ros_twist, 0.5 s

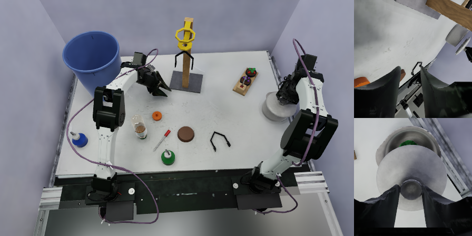R 339 -471 147, 36 -30 -89, -63 -78 1, 38. L 458 55 75, 10 -72 -69, 29 -64 71, 32. Camera -158 35 957, 47 -2 -88, -5 -100 0

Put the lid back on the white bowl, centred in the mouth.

right_twist: {linear: {x: -0.006, y: -0.011, z: -0.004}, angular: {x: -0.01, y: 0.00, z: 0.00}}
right_gripper: {position: 0.000}
left_twist: {linear: {x: 0.000, y: 0.000, z: 0.000}, angular: {x: 0.00, y: 0.00, z: 0.00}}
left_gripper: {position: 0.032}
